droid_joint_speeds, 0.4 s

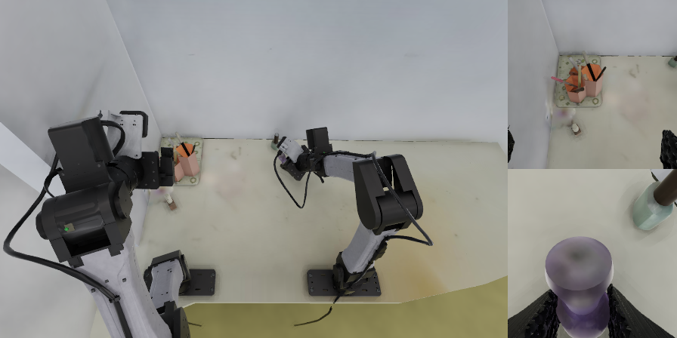R joints 12 101 50 -3 -22 -39, 383 -87 40, 45 46 -76, 81 -58 13, 31. L joints 19 52 98 -87 15 13, 169 244 394, 78 0 -63, -1 -100 -1, 94. Camera -141 44 856, 52 -2 -85, 0 -100 3

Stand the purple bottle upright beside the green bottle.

[-0.18, 0.34, -0.20, 1.26, -0.12, 0.56, 1.00, 0.00, 0.00, 0.00, 0.00, 0.00, 0.00, 0.00]
